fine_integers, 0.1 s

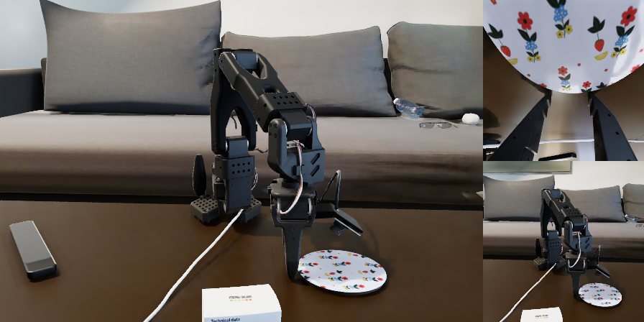R 153 87 13, 2 1 -100, 100 0 2, 34. Camera 594 41 240, -97 -3 -24, -3 100 0
15289,8674,1303,22207,22115,243,3436

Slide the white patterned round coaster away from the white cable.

15316,8698,995,22193,22100,371,3257
